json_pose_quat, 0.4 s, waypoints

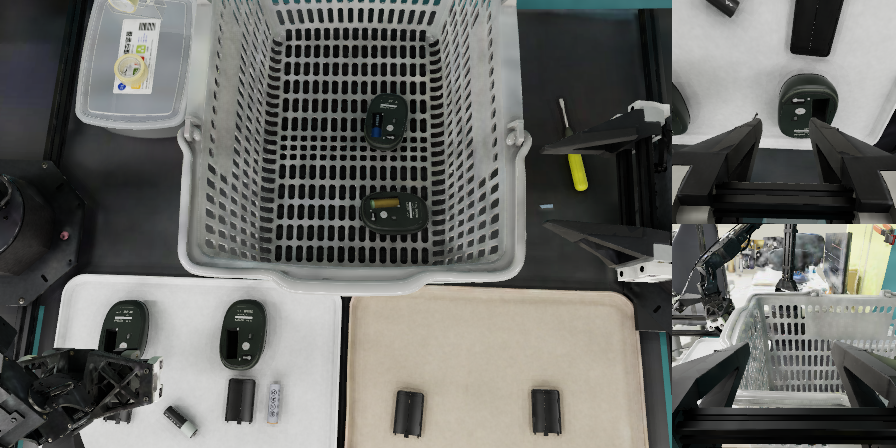R 2 -185 311, 0 99 11, 100 0 3, 61. L -169 267 83, 20 0 -98, -4 100 -1, 34. Camera -163 -14 797, 24 4 -97, 5 -100 -3
{"right": {"position": [0.002, -0.185, 0.311], "rotation": [0.519, -0.465, -0.479, -0.534], "gripper": 0.061}, "left": {"position": [-0.169, 0.267, 0.083], "rotation": [0.103, -0.021, 0.994, -0.002], "gripper": 0.034}}

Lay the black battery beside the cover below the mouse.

{"right": {"rotation": [0.519, -0.466, -0.479, -0.533]}, "left": {"position": [-0.237, 0.211, 0.075], "rotation": [-0.005, -0.162, 0.987, -0.005], "gripper": 0.032}}
